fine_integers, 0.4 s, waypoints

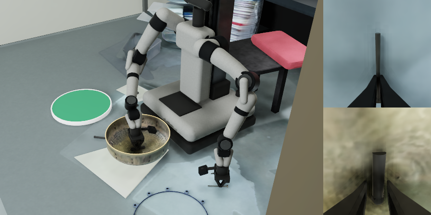R 375 17 34, -1 0 -100, 27 96 0, 26. L 181 463 15, 0 1 -100, -62 -78 0, 4. Camera 1105 1315 1300, -47 -68 -56, -82 57 0
37535,1670,3391,-4245,-31069,15,2619,18135,46282,1459,-29601,10381,59,436

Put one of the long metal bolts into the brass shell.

36020,-1405,15420,-3884,-31137,-104,4182,22009,39418,11491,-26714,16521,-99,0
